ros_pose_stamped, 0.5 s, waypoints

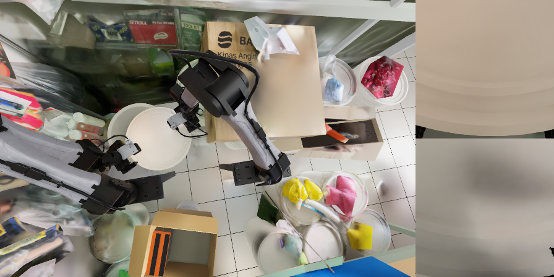R 272 24 -210, -11 21 -97, 90 43 -1, 93. L 146 302 -204, 13 -27 -95, -90 -44 0, 93. Camera 57 1 564, 15 -10 -98, -15 -99 7
right_pose: {position: {x: 0.2724, y: 0.0240, z: -0.2099}, orientation: {x: -0.528, y: -0.841, z: -0.060, w: 0.102}}
right_gripper: {position: 0.0928}
left_pose: {position: {x: 0.1464, y: 0.3024, z: -0.2040}, orientation: {x: 0.840, y: -0.521, z: 0.130, w: 0.081}}
left_gripper: {position: 0.0930}

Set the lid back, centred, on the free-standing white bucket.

right_pose: {position: {x: 0.2639, y: 0.0442, z: -0.2090}, orientation: {x: -0.527, y: -0.840, z: -0.066, w: 0.108}}
right_gripper: {position: 0.0932}
left_pose: {position: {x: 0.1542, y: 0.2824, z: -0.2037}, orientation: {x: 0.837, y: -0.523, z: 0.136, w: 0.088}}
left_gripper: {position: 0.0940}
